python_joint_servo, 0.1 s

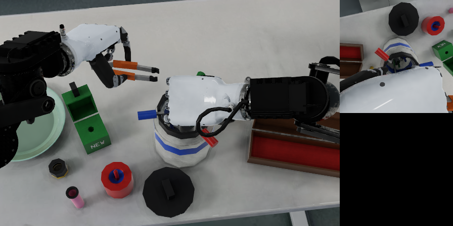R joints 92 -25 -7 84 -122 5 15, 426 -7 207, 11 5 -99, 17 98 7, 36, tips -27 114 187, -32 173 207, -38 125 157, -59 130 148, -79 136 140. L joints -60 23 -46 -71 92 -38 18, 523 107 237, -10 -52 -85, 97 -24 3, 29, tips 10 115 196, 12 179 203, 23 127 151, 45 133 145, 66 138 140. Camera 82 64 888, 47 -4 -88, -8 -100 0
right.servo_j([1.604, -0.439, -0.122, 1.466, -2.124, 0.083, 0.266])
right.gripper.move(0.036)
right.move_thumb(-0.027, 0.114, 0.187)
right.move_index(-0.032, 0.173, 0.207)
right.move_middle(-0.038, 0.125, 0.157)
right.move_ring(-0.059, 0.130, 0.148)
right.move_little(-0.079, 0.136, 0.140)
left.servo_j([-1.051, 0.407, -0.798, -1.231, 1.603, -0.662, 0.309])
left.gripper.move(0.029)
left.move_thumb(0.010, 0.115, 0.196)
left.move_index(0.012, 0.179, 0.203)
left.move_middle(0.023, 0.127, 0.151)
left.move_ring(0.045, 0.133, 0.145)
left.move_little(0.066, 0.138, 0.140)

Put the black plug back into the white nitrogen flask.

right.servo_j([1.639, -0.500, -0.131, 1.595, -2.127, 0.097, 0.267])
right.gripper.move(0.043)
right.move_thumb(-0.027, 0.115, 0.187)
left.gripper.move(0.035)
left.move_thumb(0.010, 0.116, 0.196)
left.move_index(0.012, 0.178, 0.203)
